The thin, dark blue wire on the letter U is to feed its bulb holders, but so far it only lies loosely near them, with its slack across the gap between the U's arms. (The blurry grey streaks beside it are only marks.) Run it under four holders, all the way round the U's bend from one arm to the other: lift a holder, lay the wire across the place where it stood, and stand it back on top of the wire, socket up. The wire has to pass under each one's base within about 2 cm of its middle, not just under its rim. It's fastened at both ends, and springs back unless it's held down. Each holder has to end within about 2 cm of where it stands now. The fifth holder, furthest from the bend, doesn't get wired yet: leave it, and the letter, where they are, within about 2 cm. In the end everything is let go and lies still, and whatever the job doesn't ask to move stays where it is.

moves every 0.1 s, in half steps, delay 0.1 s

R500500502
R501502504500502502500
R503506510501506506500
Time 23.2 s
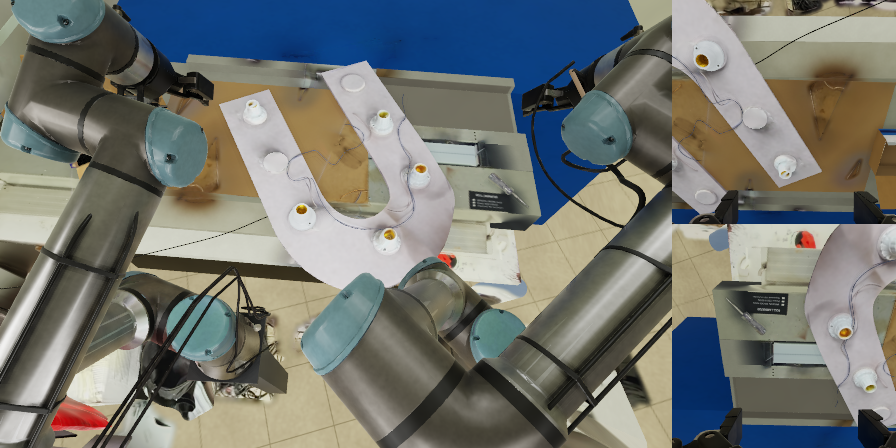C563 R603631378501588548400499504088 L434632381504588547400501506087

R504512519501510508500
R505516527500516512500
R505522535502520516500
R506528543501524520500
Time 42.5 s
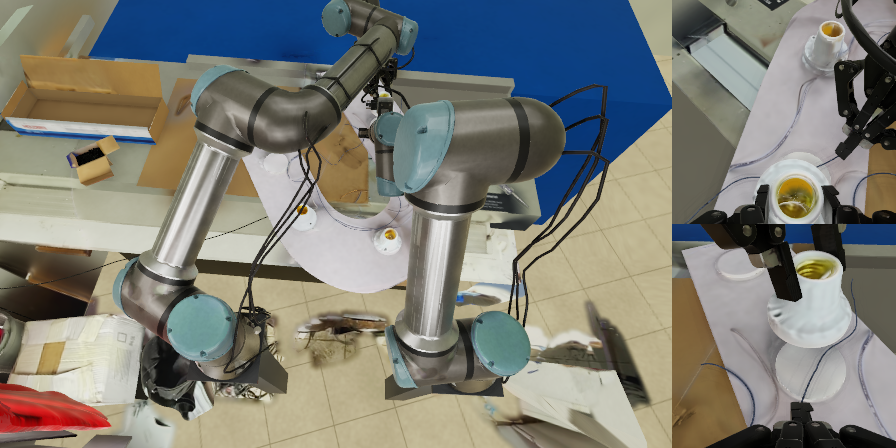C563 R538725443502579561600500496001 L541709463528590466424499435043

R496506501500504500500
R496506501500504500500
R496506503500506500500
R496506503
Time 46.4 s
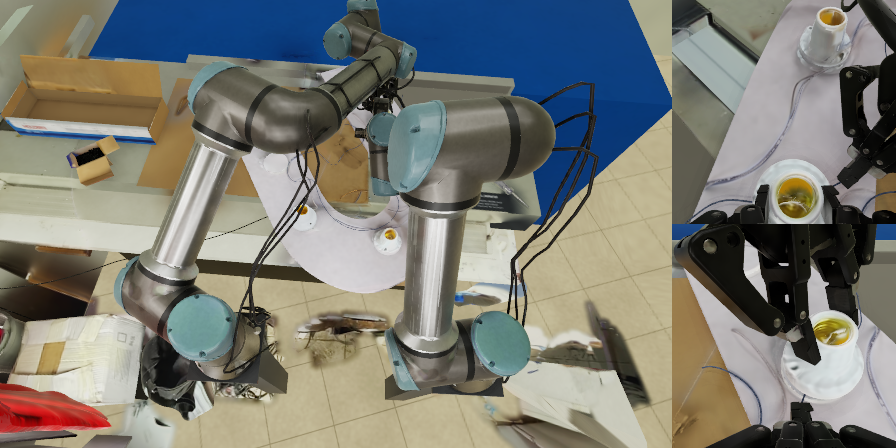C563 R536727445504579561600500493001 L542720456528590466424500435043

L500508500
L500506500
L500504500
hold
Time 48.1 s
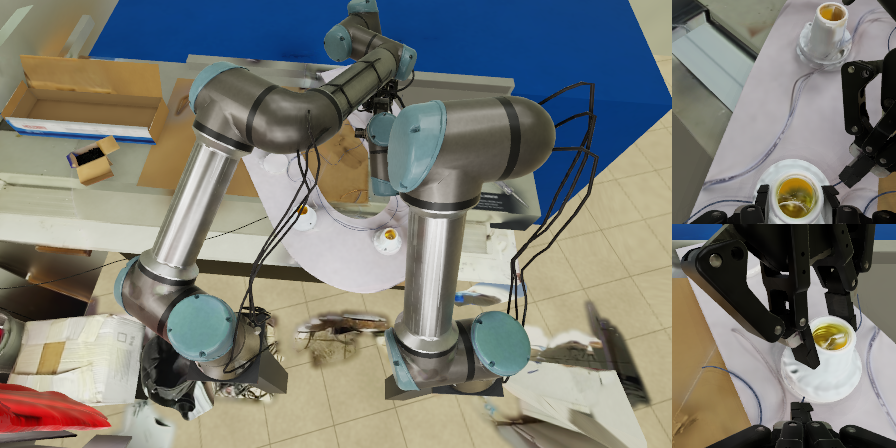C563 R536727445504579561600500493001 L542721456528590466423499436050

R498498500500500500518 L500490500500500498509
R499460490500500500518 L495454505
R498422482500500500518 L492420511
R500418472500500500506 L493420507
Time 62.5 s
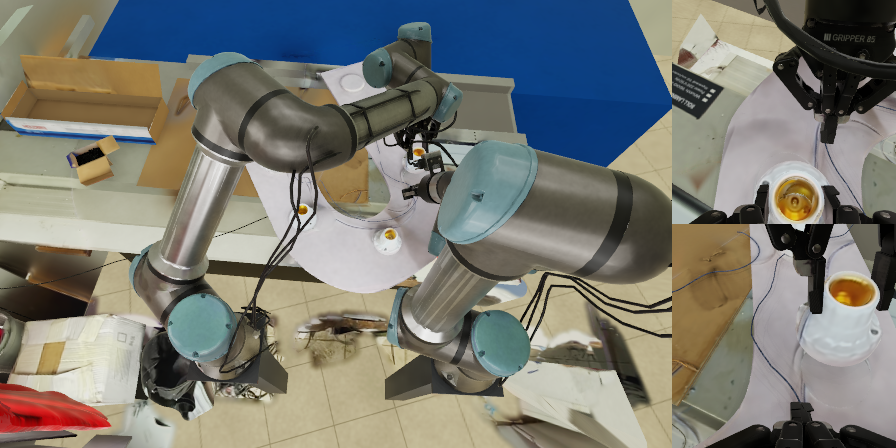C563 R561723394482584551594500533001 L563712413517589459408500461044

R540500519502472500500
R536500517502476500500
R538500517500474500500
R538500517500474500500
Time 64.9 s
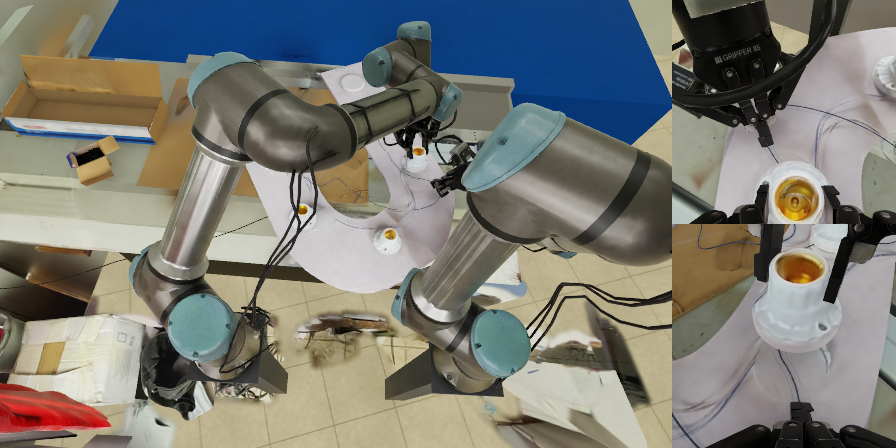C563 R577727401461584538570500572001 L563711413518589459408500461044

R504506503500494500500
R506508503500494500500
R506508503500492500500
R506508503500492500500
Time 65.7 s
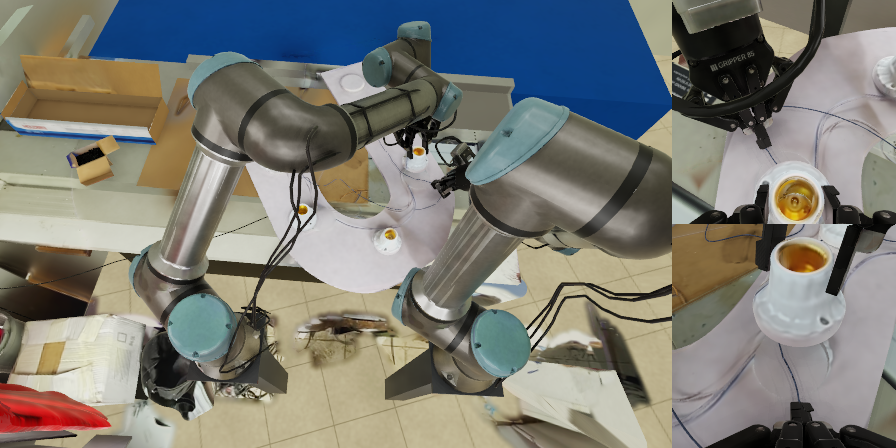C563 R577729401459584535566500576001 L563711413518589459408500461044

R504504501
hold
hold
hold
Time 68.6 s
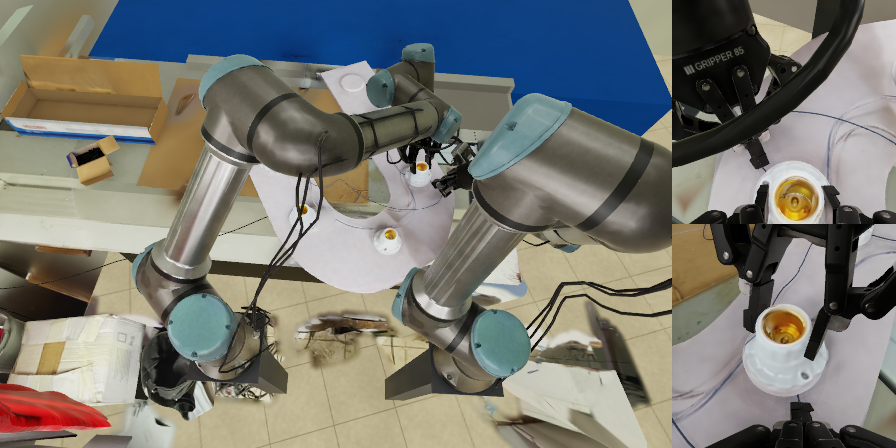C563 R578730403459584535564500577001 L566721408518590459408500461044

L500510498
L500510498
L502508500
L500508500
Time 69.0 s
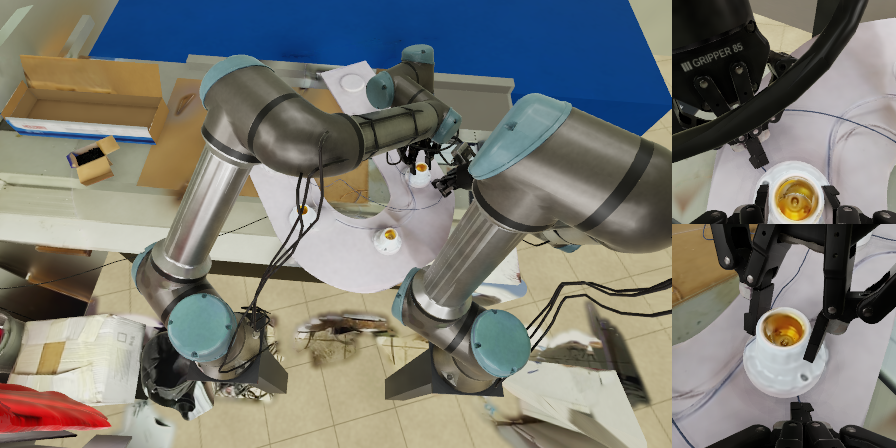C563 R578730403459584535564500577001 L566722408518590459408500461044

L500506500
L500504498
hold
hold
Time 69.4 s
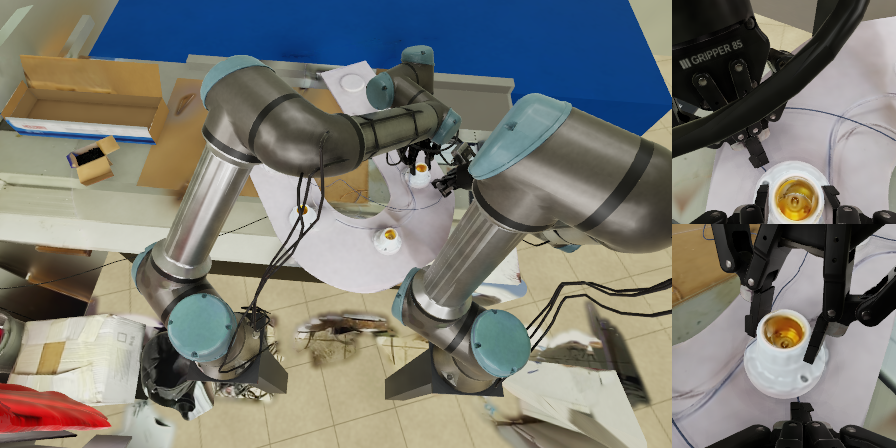C563 R578730403459584535564500577001 L566723408518589459408500461043

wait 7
L500500502498500500522
L500498502498500500522
L500498502498500500522
L500496502500500500522
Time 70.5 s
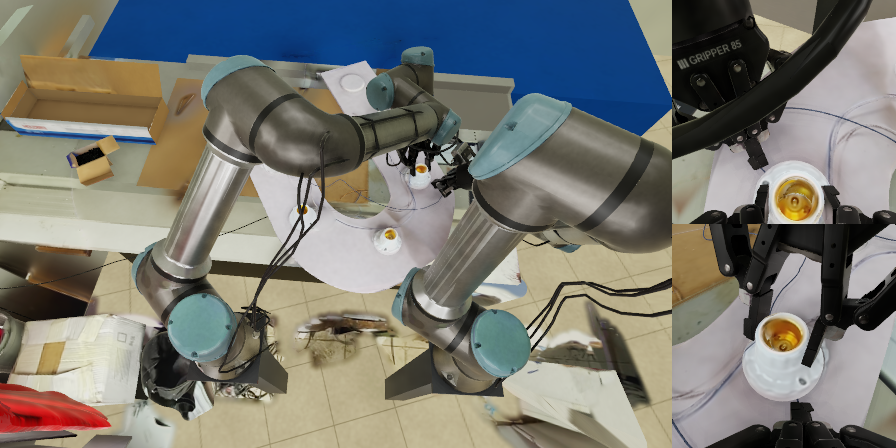C563 R578730403459584535564500577001 L566723407517589458408500461043

R502498500500500500518 L500494502500500500522
R502498500500500500518 L500492502500500500508
R509460495500500500518 L497456508
R514422488500500500518 L494422513
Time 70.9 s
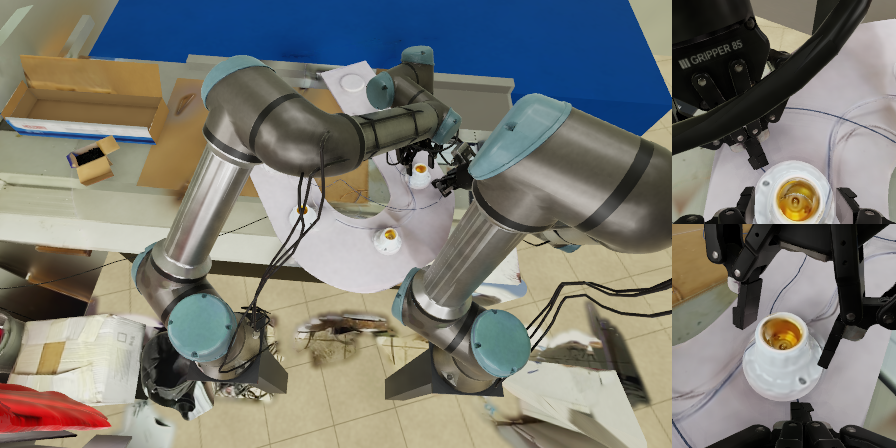C563 R578730403459584535564500577007 L566723408517589458408499461065

R500404472500482500540 L477404505500492498460
R484396453500466498540 L460396497500484498460
R466400439500450498540 L442400484498476498460
R455406427500442498540 L429408472496472497490
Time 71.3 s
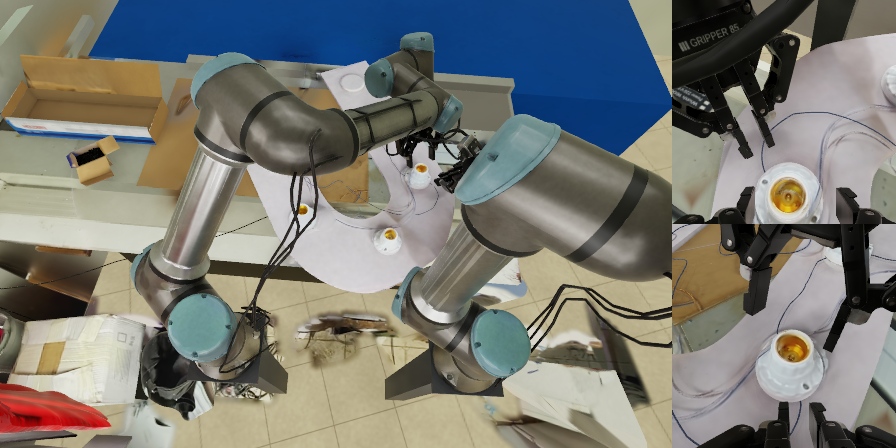C563 R578720400457584532560500580025 L564713408519589458409500458061

R446410418501436496535 L420412467496468497460
R441414411499434496520 L414414462497468496476
R446436420498442498507 L422438465498474498491
R453458431498454498508 L431462471498480498492
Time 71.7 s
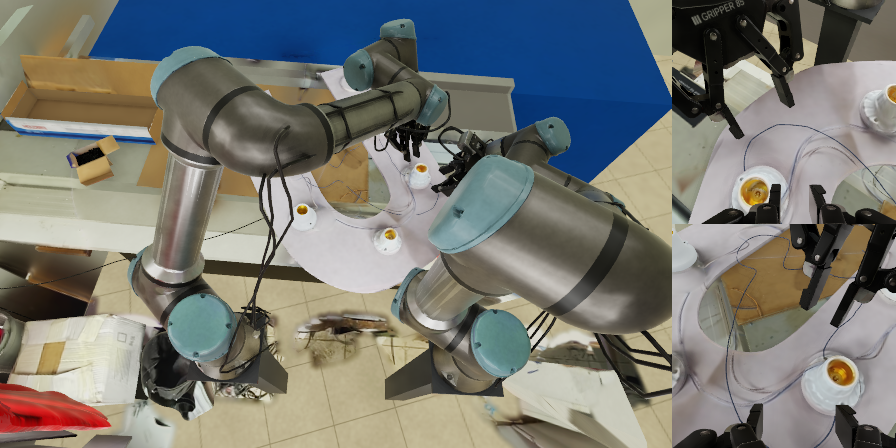C563 R573709391451585520538499593061 L555703405525588459415500447024

R459476442500464498500 L443484474498486498500
R464490451500470498500 L450498479500490498500
R468496455500474498500 L454504480500492498500
R471502460500478500500 L460506483500494498500
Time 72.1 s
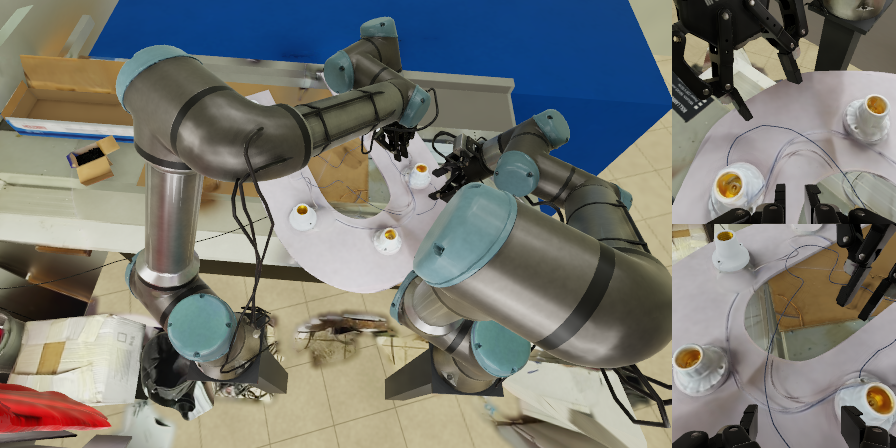C563 R567705383449585512521499598067 L548700402528587460419500442018

R473504460498478500500 L460510483500494500500
R473506460498480500500 L460512483500494500500
R471506460498478500500 L460516483500494500500
R471506458500478498500 L460516483500494500500
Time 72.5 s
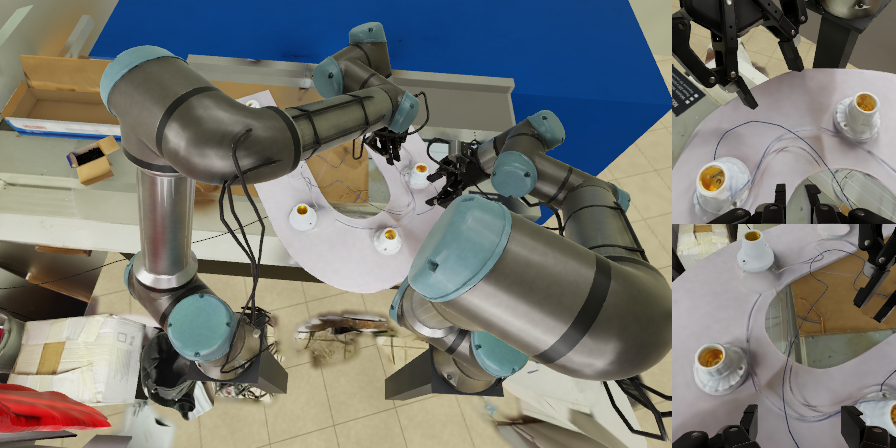C563 R564705379449585507512499599067 L543701399529587461420500440017

R471506458500478498500 L458518482500494498500
R473506460500480498500 L460518483500494498500
R473508460498480500500 L462520483500494498500
R473508460498480500500 L462520483500494500500
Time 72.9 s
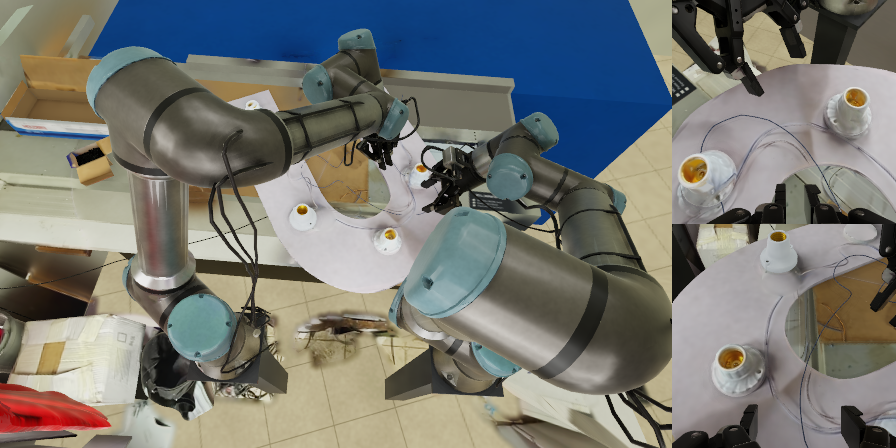C563 R561705374449586503503499600067 L538704397530587461422500438017

R473508460498480500500 L462522483
R473508460498480500500 L462524483500494500500
R473508462500480498500 L462524485
R475508462500480498500 L464524485500494498500
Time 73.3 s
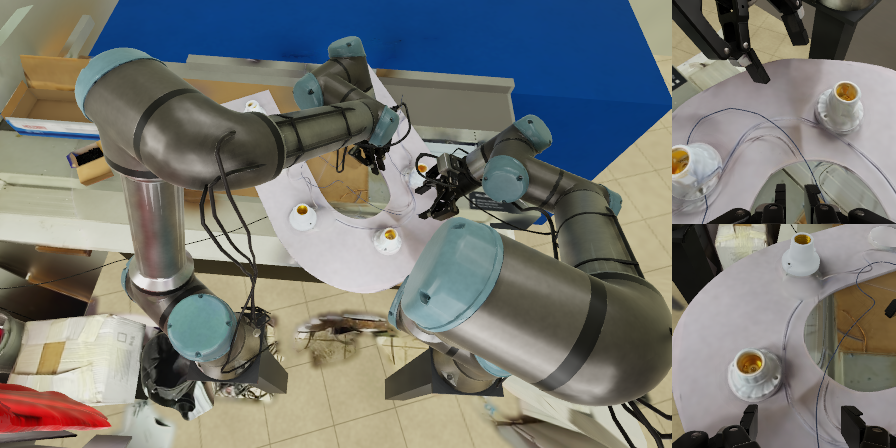C563 R558706370449586498495499600067 L534707395531587462423500436017

R478508467500482498500 L468520486
R480508469500484500500 L471520488
R481506473498486500500 L473518488500496500500
R483506476498488500500 L475518489
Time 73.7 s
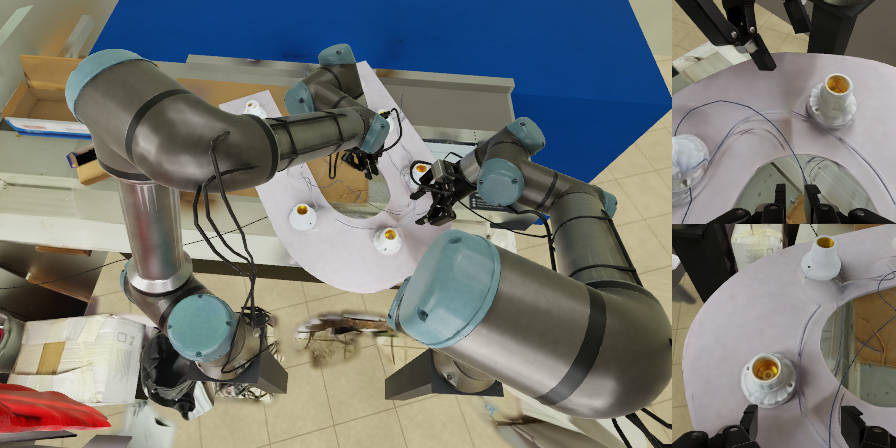C563 R555706366450586495488499599067 L530709394532587462424500435017

R485506478498488500500 L479518491
R487506478500490500500 L481516491500496500500
R487506480500490500500 L483514492
R488506482500492500500 L483512494
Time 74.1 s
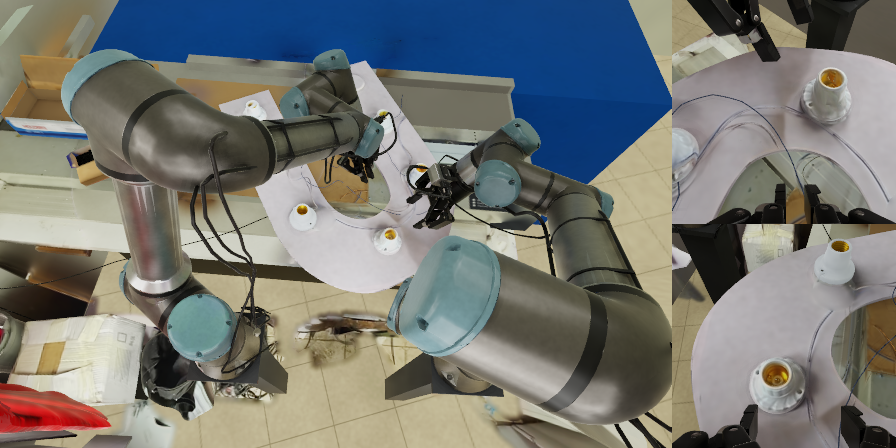C563 R553707363450586492483499599067 L527712393533587462425500434017

R488504484500492500500 L485512494
R490504485498494500500 L487510494
R492504487498494500500 L489510494
R492504487 L489508494500498498500
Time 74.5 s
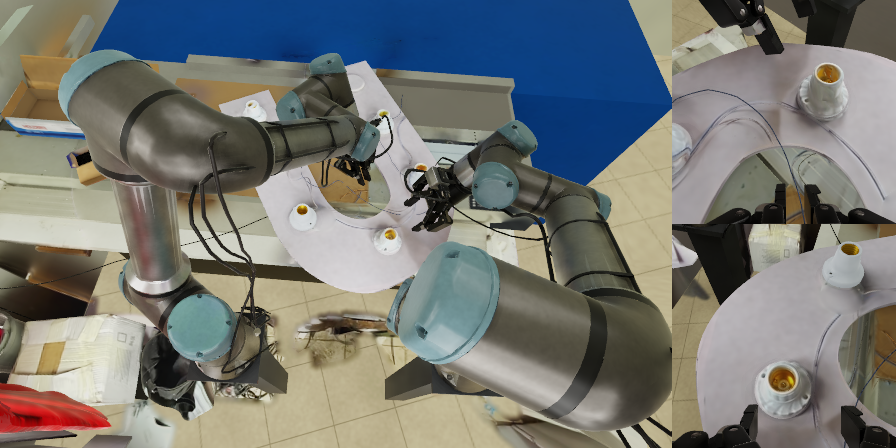C563 R552707362450586491480499598067 L525714392533587463426499433017

R493504489500494500500 L491506495
R493504489 L490506497
R493504489 L492504497
R495504491500496500500 L492504497
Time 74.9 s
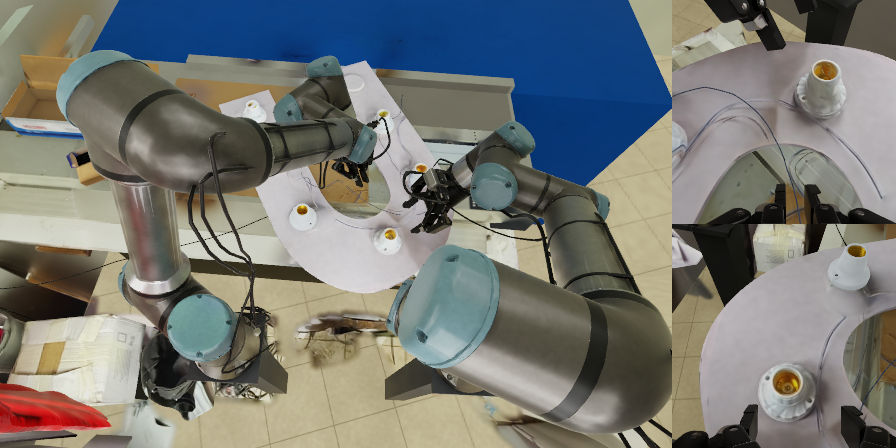C563 R551708361451586490478499598067 L524715391534586463426500433017

R495504491 L492504497
R495504491498496498500 L492504497
R495504491 L492504497
R495502491 L494504497502498500500
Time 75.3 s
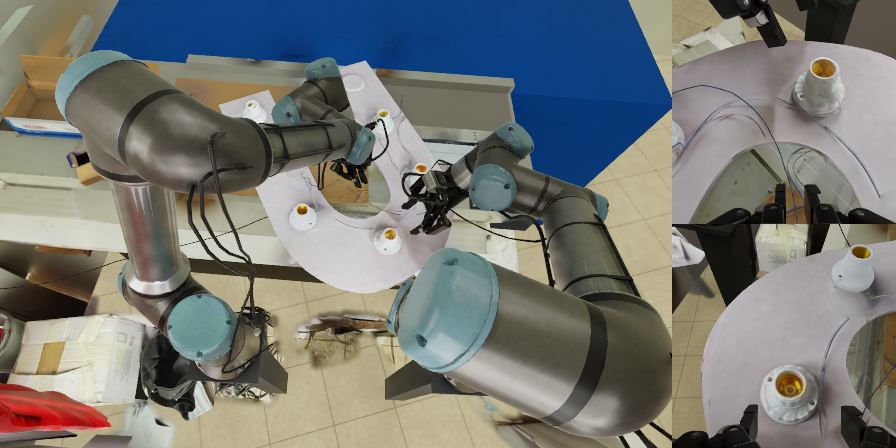C563 R551708360451586489477499597067 L523715391534586463426500432017

R495502491498496500500 L494502497
R495502493 L494502497
R495502493 L494504497
R495504493500496500500 L492504497
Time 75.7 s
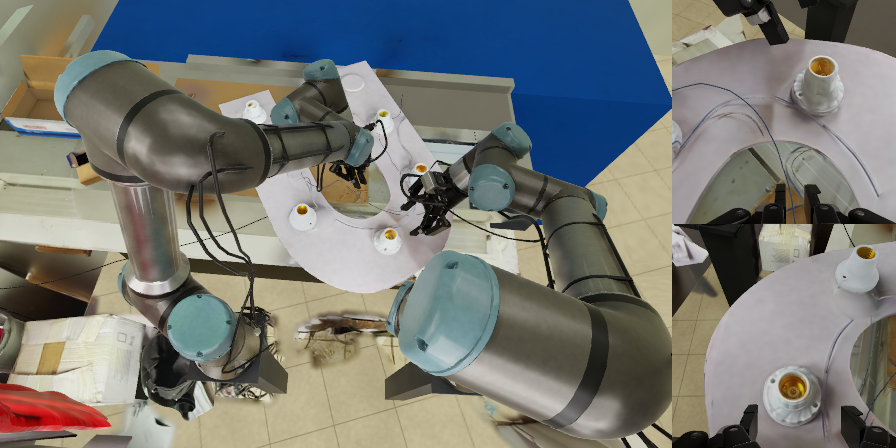C563 R550708359451587488476500597067 L523716391534586463427500432017

R495504493 L494504497
R497504494 L494502499
R499502496 L496500499
hold
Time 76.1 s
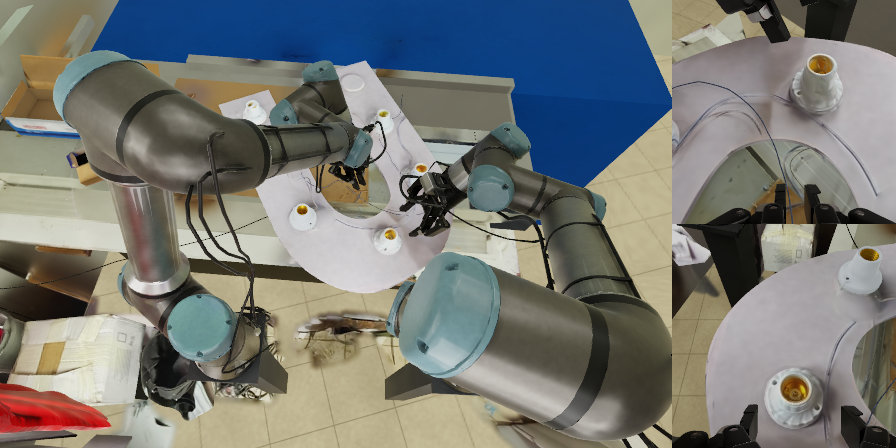C563 R550708358451586488475500597067 L522717390534586463427500432017

hold
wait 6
R494510497 L509510495498490500500
R490520497 L515518492498482500500
R484528496 L522526489498474500500
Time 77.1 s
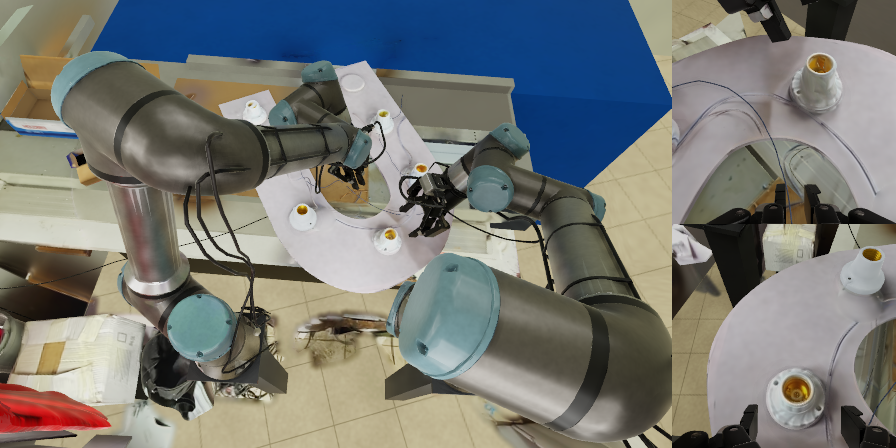C563 R550708358452587487474500597067 L522717390535587464428500431017

R486528496 L522526489498476500500
R484530496 L524528487500474500500
R484530496 L524530487500474500500
R484530498 L526530485500474500500
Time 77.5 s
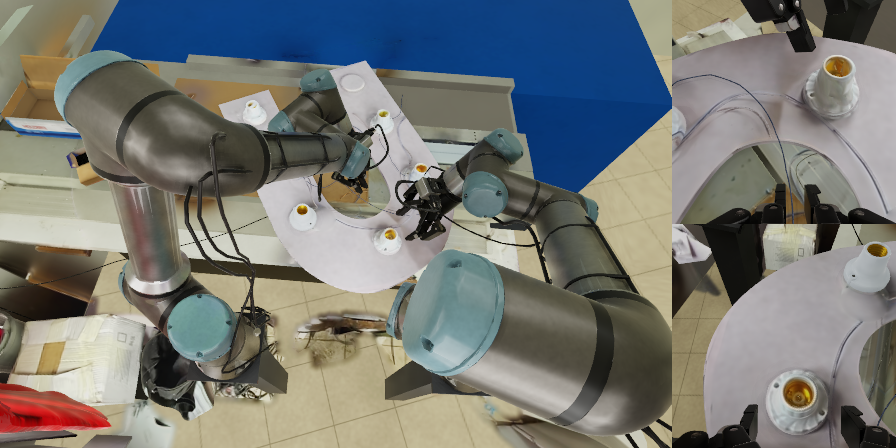C563 R548712357452587487474500597067 L524719389538587468435500424017

R484528498 L524530485500474500500
R488522498 L520524488498480500500
R488520498 L513522492498486500500
R488520498 L509522495498492502500
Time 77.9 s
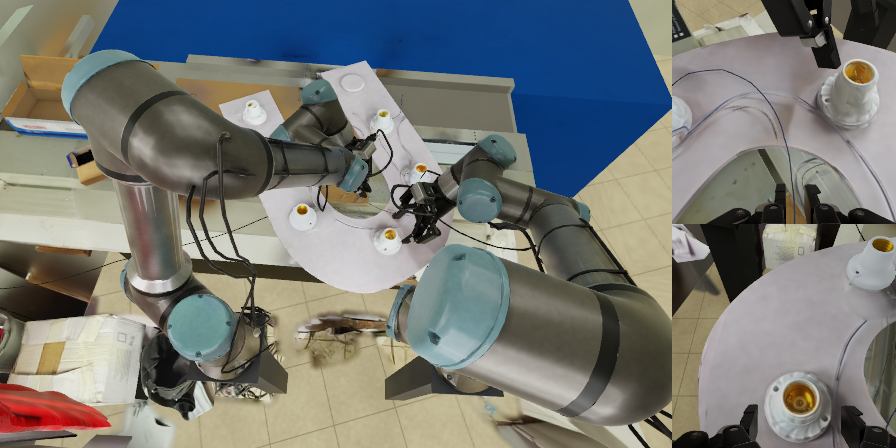C563 R546715357452587487474500597067 L527722388542587472443501418017

R488520498 L507522495
R488520498 L504522497
R488520498 L504520497
R490518499 L503520496
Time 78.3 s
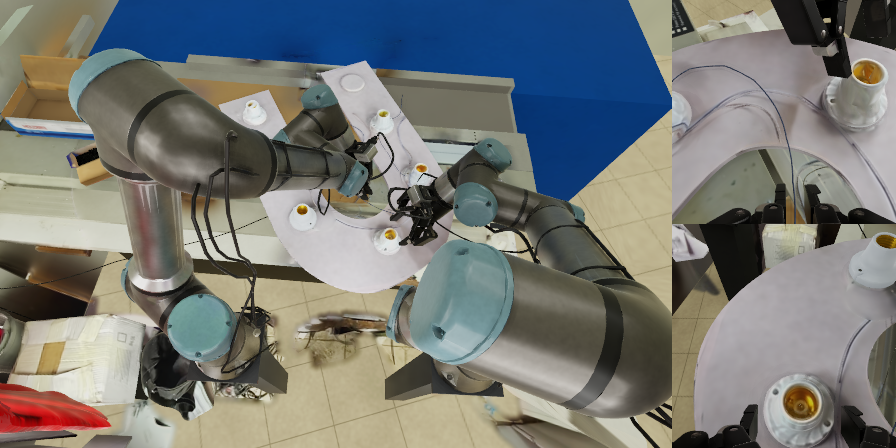C563 R545718356452587487474500597067 L528725387542587473446500416017

R490516499 L503518496
R492516499 L502516498
R492514499 L502516498
R494512501 L502514498
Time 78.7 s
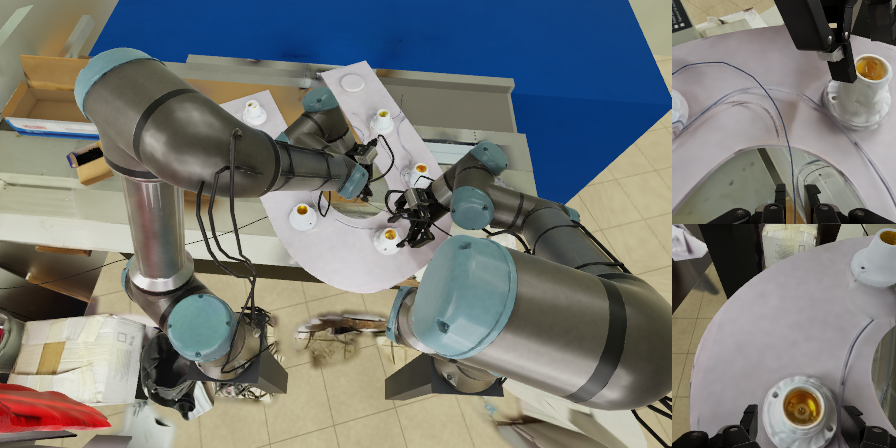C563 R544720356452587487474500597067 L528726387542587473446500416017

R494510501 L502514498
R494510501 L502512498
R494508501 L500512498
R494508499 L500510498
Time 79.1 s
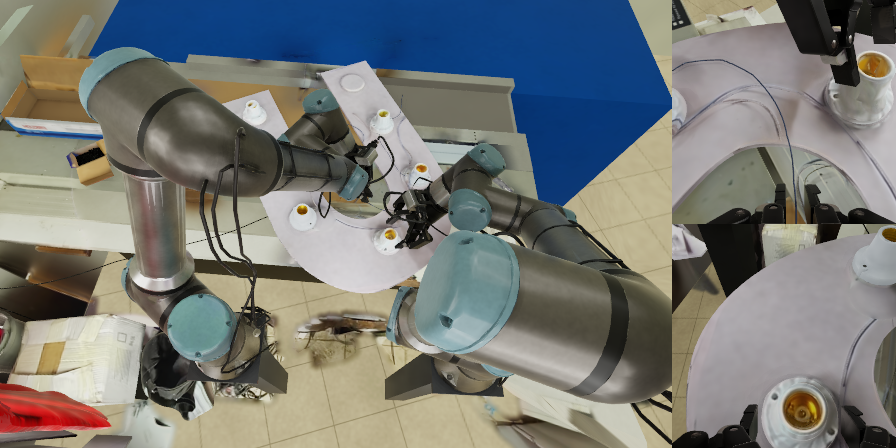C563 R543721356452587487474500597067 L528728387542587473446500416017

R496508499 L500510498
R496508499 L500510498
R496508501 L502510498
R496506501 L502510498
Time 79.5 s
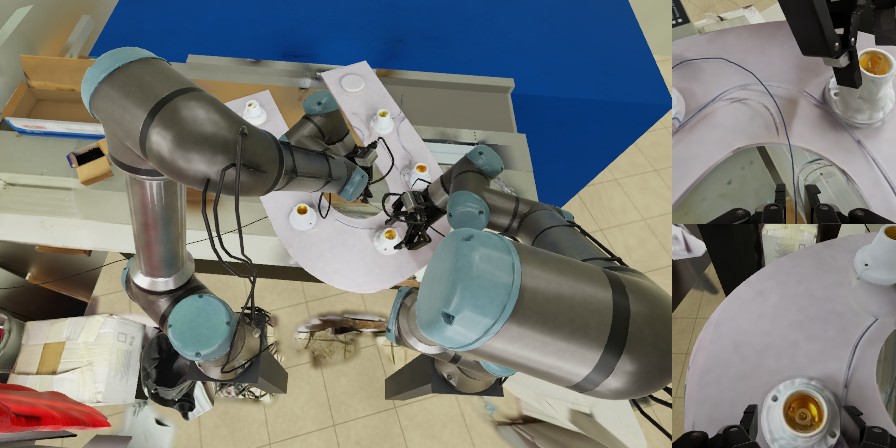C563 R542722356452587487474500597067 L528728387542587473446500416017

R496506501 L502510498
R496506501 L502510498
R496506499 L500510498
R496508499 L500510498
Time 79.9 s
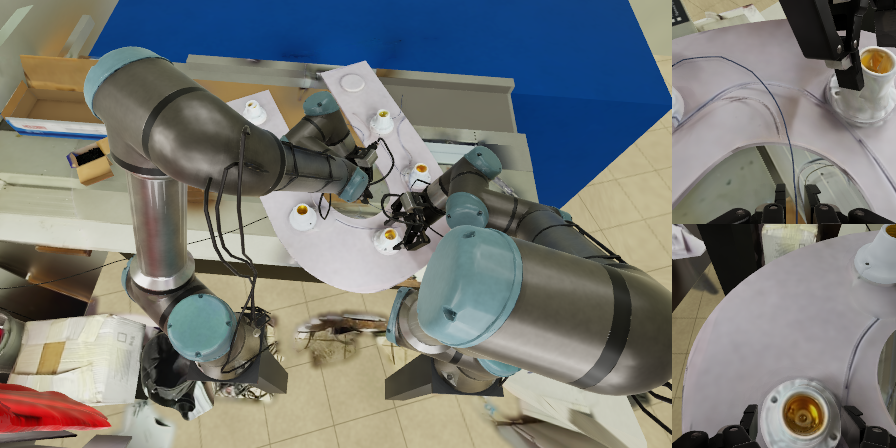C563 R542723356452587487474500597067 L529729387542587473446500416017

R496506499 L500508498
R498504502 L500506498
L500506498
L500504498
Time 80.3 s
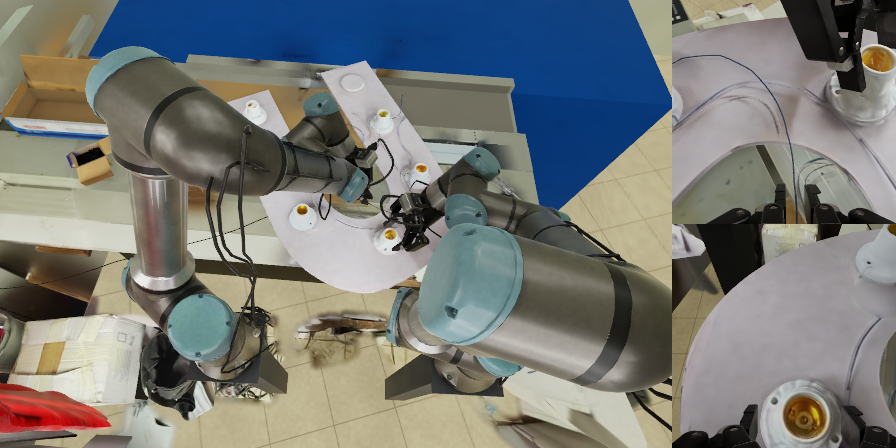C563 R542724355452587487474500597067 L529730387542587473446500416017

L500504498
hold
hold
hold
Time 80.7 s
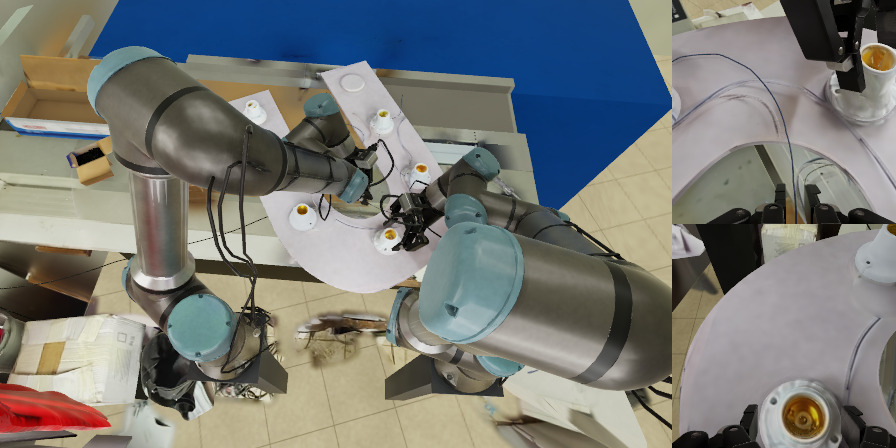C563 R541724356452587487474500597067 L529730387542587472446499416017

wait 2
R500500500500500500460 L502498500500500498482
R498500500500500500460 L502498500500500498482
R498500500500500500460 L502498500500500498482
hold
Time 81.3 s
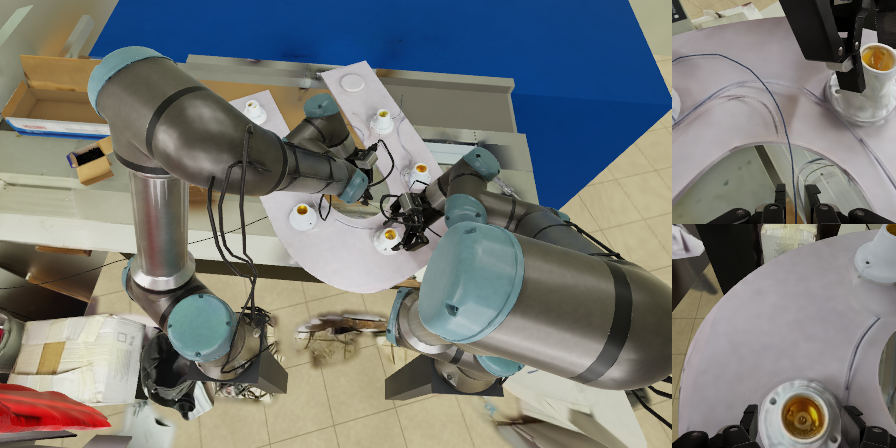C563 R541724356452587487474500597061 L529730387542587472446500416014

R500500500500500500460 L500500500500500500489
R500500500500500500460
R500500500500500500460
R500500500500500500460
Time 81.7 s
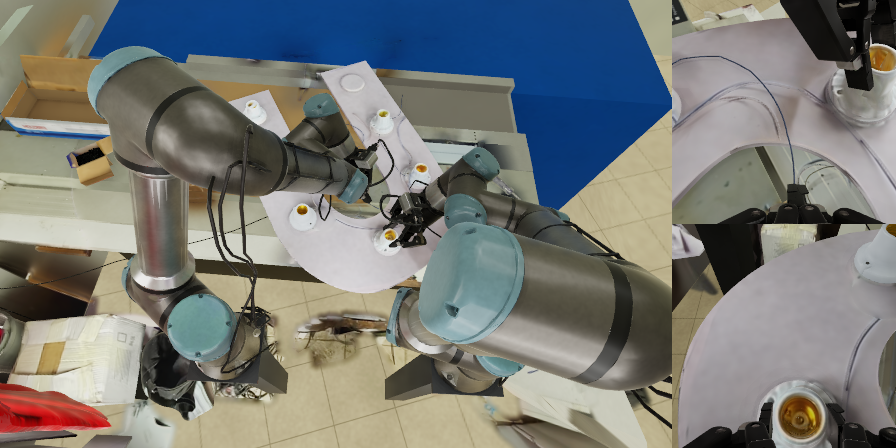C563 R541724356452587487474500597044 L529730387542586472446500416000

R502488500 L498496498500494500500
R504476501 L499492496500490500500
R506464503 L499486494500484500500
R510456503 L501482492502482500500
R509452505 L503480490502480500500
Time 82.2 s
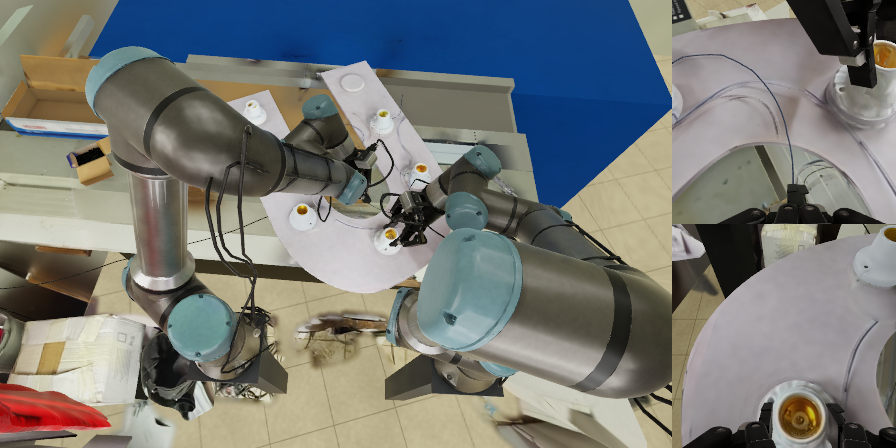C563 R541722356451586487474500597044 L529730386543586474449499414000

R512452504 L503478490502478500500
R510462503 L503482492500484500500
R513468506 L502480486500484500500
R519472509 L503478478500486500500
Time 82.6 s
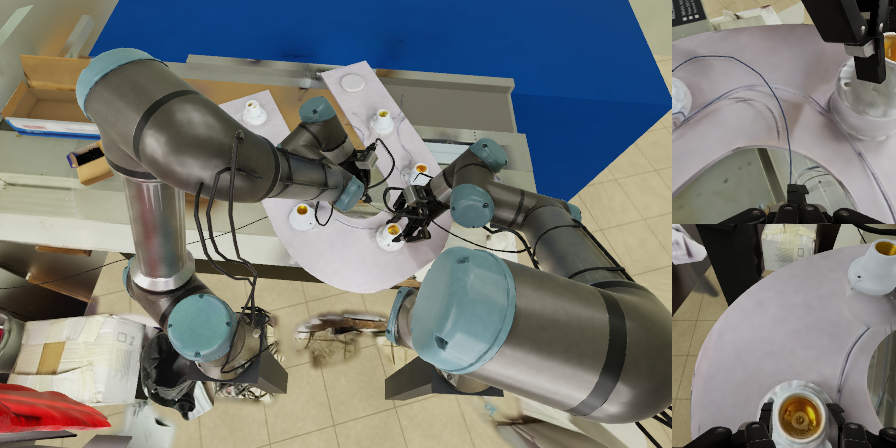C563 R542716356451586487474500597044 L529728385545587478456500410000

R525474511 L502474470500488500500
R528474514 L503472464500488500500
R528476514 L503472464500488500500
R523482511 L503480460500482500500
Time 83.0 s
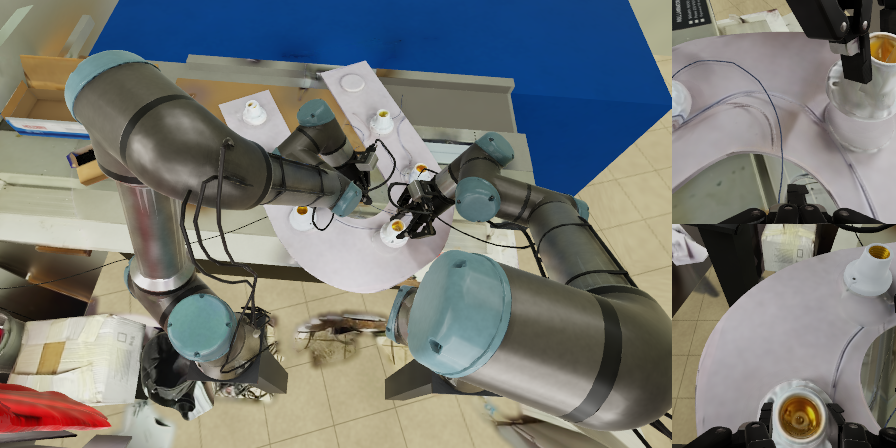C563 R545713357451586487474500597044 L529725382546587480461499408000

R515488506 L504486458502476500500
R510492503 L504492456502470500500
R506496501 L503496462502474498500
R504498501 L503498462500472498500
